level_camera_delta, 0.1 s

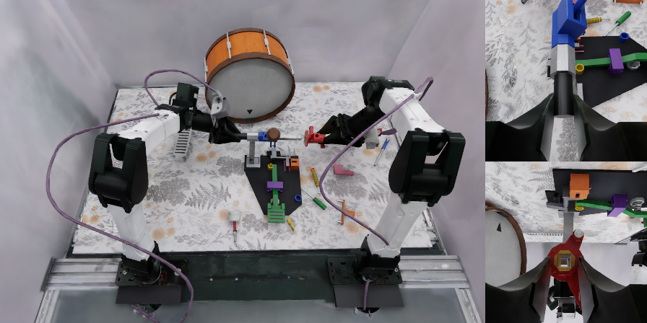R 237 702 499, -51 86 2, -3 1 -100, 28. L -31 698 509, 96 28 -4, -5 3 -100, 20. Camera 853, -2 86 51, 100 2 0

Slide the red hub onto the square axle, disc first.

R491501502501500500472 L500500500500500500480
